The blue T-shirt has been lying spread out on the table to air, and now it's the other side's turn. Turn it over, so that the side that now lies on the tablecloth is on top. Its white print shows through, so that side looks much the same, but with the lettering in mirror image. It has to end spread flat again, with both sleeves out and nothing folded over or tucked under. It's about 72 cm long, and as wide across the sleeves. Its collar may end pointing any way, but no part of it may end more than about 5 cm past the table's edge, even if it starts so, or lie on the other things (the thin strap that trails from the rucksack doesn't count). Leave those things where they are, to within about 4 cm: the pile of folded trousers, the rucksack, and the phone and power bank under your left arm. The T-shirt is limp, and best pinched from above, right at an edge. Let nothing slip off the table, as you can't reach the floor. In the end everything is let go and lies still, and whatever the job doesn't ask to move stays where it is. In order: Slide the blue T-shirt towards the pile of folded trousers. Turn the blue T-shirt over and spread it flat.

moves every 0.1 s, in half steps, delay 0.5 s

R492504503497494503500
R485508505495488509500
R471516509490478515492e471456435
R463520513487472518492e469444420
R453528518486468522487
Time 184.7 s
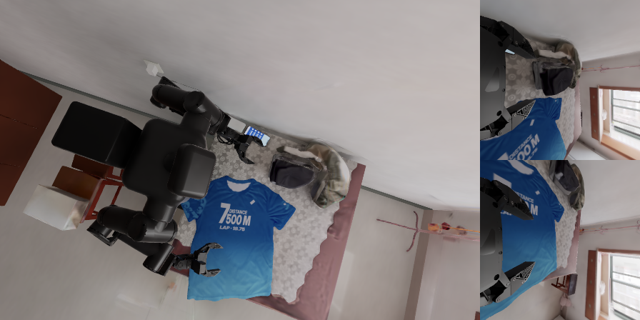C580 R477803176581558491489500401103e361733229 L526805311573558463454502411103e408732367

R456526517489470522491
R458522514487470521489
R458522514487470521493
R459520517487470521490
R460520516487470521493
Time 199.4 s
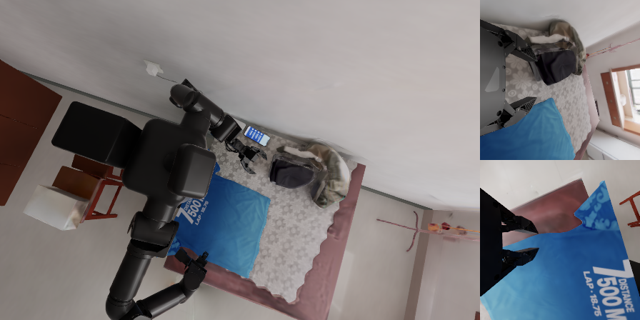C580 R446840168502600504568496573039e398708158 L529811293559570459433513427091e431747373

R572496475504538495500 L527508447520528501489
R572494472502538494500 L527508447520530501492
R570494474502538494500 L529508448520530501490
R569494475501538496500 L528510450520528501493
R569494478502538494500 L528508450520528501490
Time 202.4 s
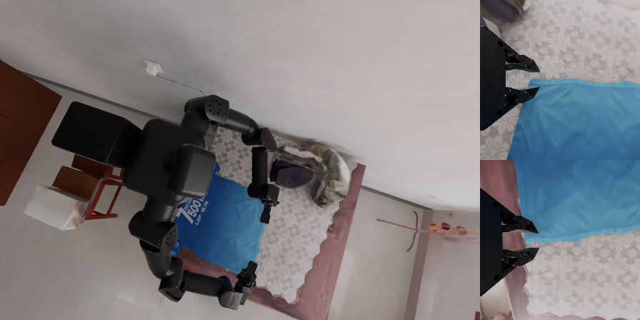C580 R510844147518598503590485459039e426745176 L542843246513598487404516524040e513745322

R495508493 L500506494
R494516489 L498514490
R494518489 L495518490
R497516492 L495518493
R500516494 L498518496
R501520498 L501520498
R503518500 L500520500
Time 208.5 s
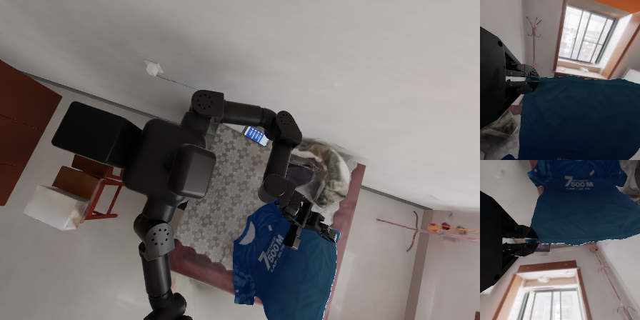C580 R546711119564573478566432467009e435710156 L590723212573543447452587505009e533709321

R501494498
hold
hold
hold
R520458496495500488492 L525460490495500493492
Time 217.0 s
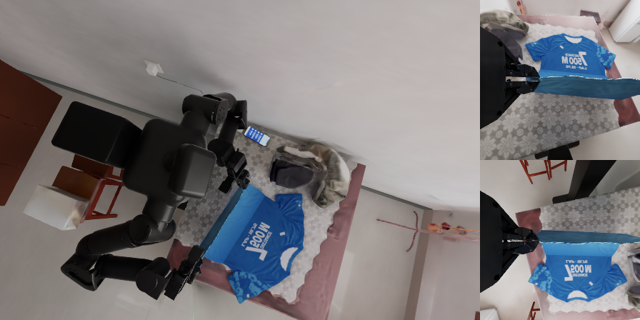C580 R446782181512599506586493450000e356714201 L500795269514593467417529547008e486756363

R496504505 L493506505
L496502502
L496502502
L496502502
R503494497500500500539 L485512511503502503492
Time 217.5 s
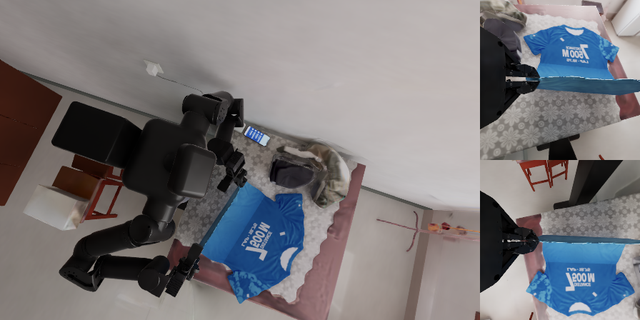C580 R442786183506599508587498450000e355712200 L496799271510595469416525549008e482756365

R505486491500500500539 L475522520505502504492
R509480484500500500533 L462532528506504508492
R509480481498500499514 L454536532508504509492
R509482481e506484478 L452538537509506511492
R506484487e505480476 L449542541511508509492
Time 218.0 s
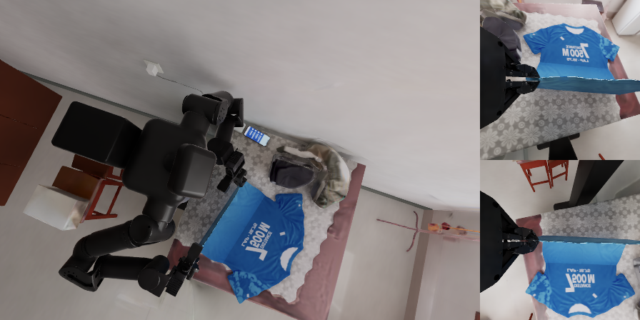C580 R442786183506599508587499450003e355712200 L496799271510595469416524549008e481756366

R503486487 L456540541509508508492
R505486488 L453544542508508507492
R506484490 L455544543509508505492
R506486490e506486481 L456540539509506505492
R505492491e503480481 L461544533506506500492
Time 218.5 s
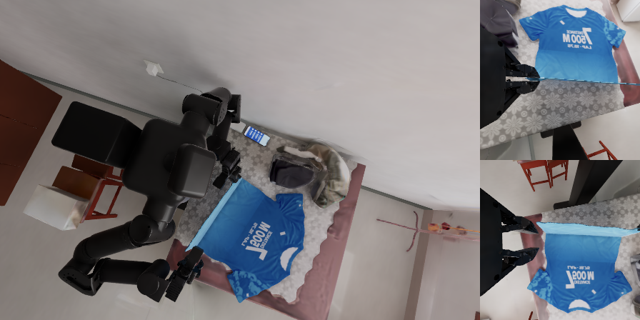C580 R443782180507599508587498450038e356711197 L486808280502597476417515554008e478753372

R500498494 L458552533505508497493
L460546531506508500493
L466550524503506497493
L470560519499504492493
Re501484490 L469550518502504494493e467498508
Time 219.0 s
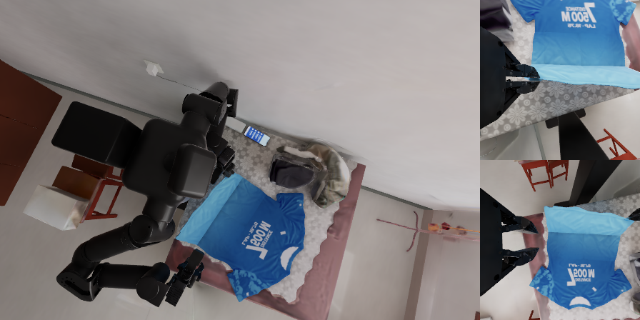C580 R445779178507599508587498450038e357709194 L476818288498598480420510559008e474750378

Re501482490 L473544516500504494493e469498508
L482542508495502493493
L481542513498502493493
L487534509
L485526505500502497493
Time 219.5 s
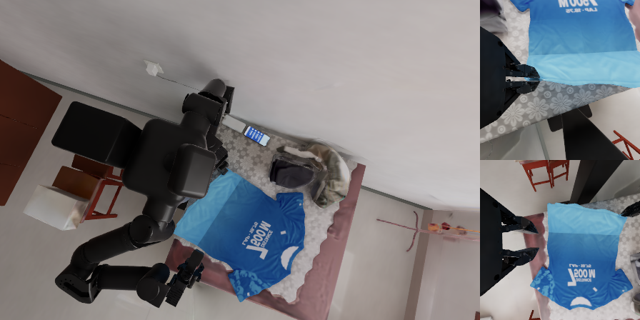C580 R445779178507599508587498450038e357707193 L469830292502598482424513563008e469748381

L492520503498500496493
L492516503497500497493
L490514502
Re501488493 L495514503500502497493
Re501488493 L495514503
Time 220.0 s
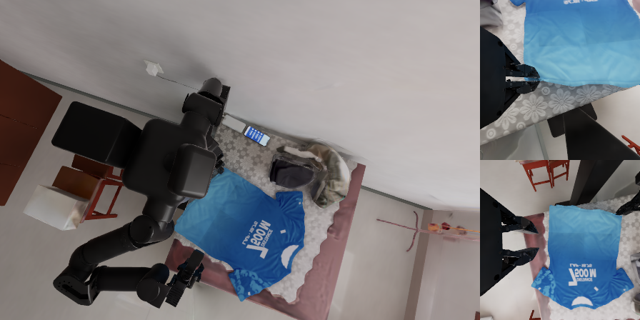C580 R444779178507599508587498450038e357706192 L466840294508597479426520565008e464748382

L493514502497500497493
L493510502
L495506503
hold
hold
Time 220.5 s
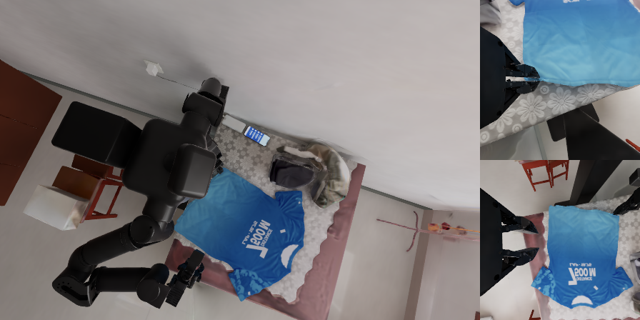C580 R445779178507599508587498450038e357705192 L465843295511597478427523565008e463748382

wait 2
L500500500500500500532
L500500500500500500532
L500500500500500500527
L500500500500500500510
hold
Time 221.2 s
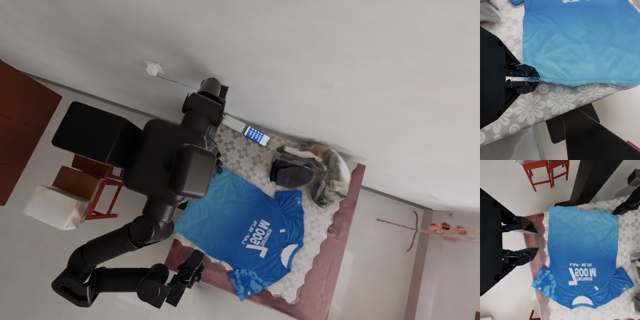C580 R444779178507599508587498450038e357704191 L464845295511597477427524564008e462748383

hold
hold
hold
L507486495
L513472491
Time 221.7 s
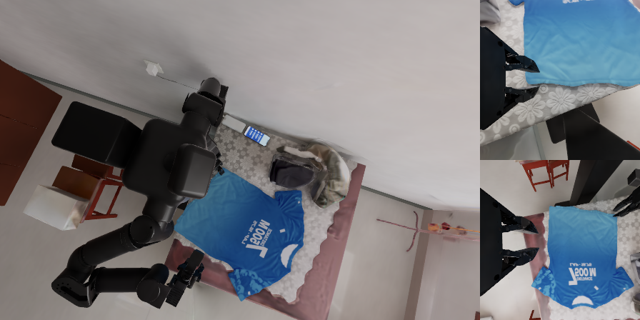C580 R444779178507599508587498450038e357704191 L464845295511597477427524564038e462748383

L531450479
L543438471
L550438467
L549442468
L537456476
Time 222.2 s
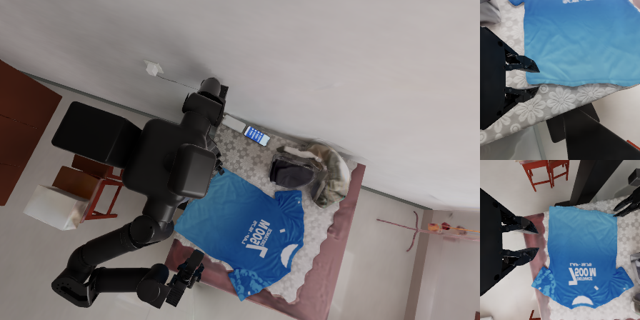C580 R444779178507599508587498450038e357704191 L465842294511597477427524564038e463748382

L527470481
L513486491
L508492494
L503496497
L501496498
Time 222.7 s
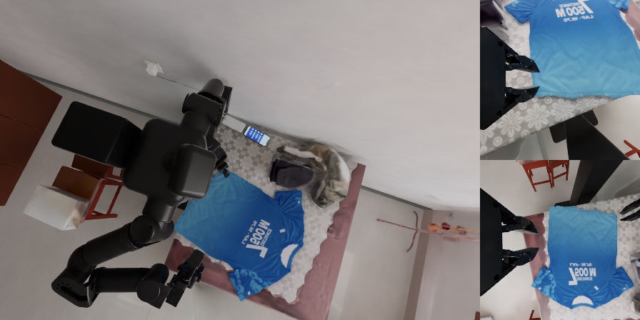C580 R444779178507599508587498450038e357704191 L475829289511597477427524564038e467749381

hold
hold
hold
hold
hold
hold
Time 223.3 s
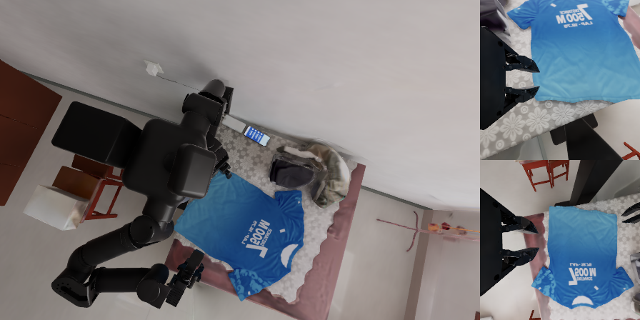C580 R444779178507599508587498450038e357704191 L476828287511597477427524564038e469749380

hold
hold
hold
hold
hold
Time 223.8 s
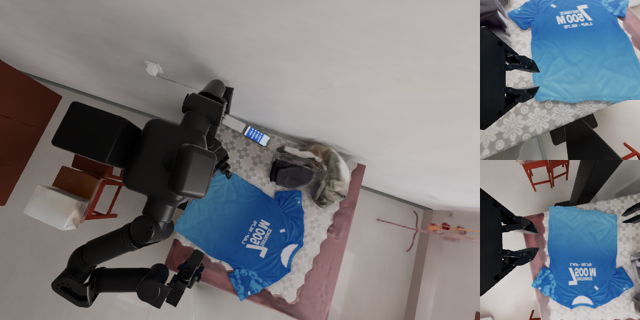C580 R444779178507599508587498450038e357704191 L476827287511597477427524564038e469749380

hold
hold
hold
hold
hold
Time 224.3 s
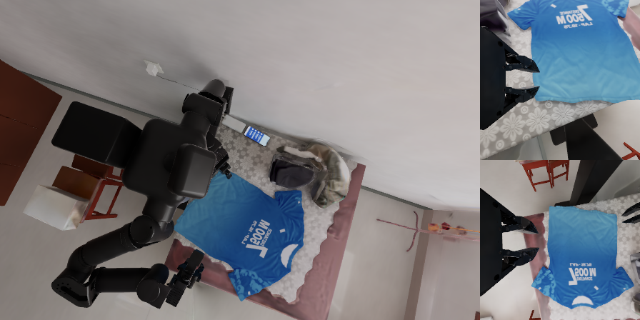C580 R444779178507599508587498450038e357704191 L476827287511597477427524564038e469749380

done
